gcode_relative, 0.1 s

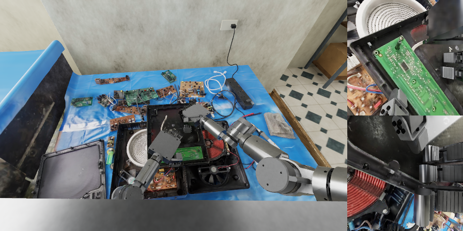R 563 -66 77, -10 10 -99, -99 -2 10, 0, tips -61 -85 119, -59 -90 114, -32 -96 99, -6 -90 64. L 400 20 98, -5 0 -100, 100 0 -5, 87, tips -58 66 139, -78 164 130, -56 190 129, -11 105 33. Base. Camera 59 0 801, 62 1 -78, 1 -100 -1

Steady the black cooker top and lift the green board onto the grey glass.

T1 G91 G1 X0.3 Y-0.3 Z0.0 A-0.1 B-0.1 C0.0 S0.0
T2 G91 G1 X-1.3 Y-0.6 Z-1.1 A-0.2 B-0.1 C0.1 S69.7
T2 M100 (thumb) 0.3 2.3 -1.3
T2 M100 (index) 3.7 -7.6 -1.4
T2 M100 (middle) 7.1 -14.4 -0.2
